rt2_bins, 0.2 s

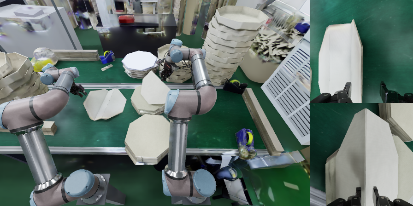R 742 -135 231, -13 25 -96, -51 81 28, 23. L 667 545 121, -6 -53 -85, 10 84 -53, 52. Camera -116 -54 970, 63 -1 -77, 0 -100 1

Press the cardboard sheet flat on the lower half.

0 129 129 128 128 129 129 188 128 128 128 128 128 128 102
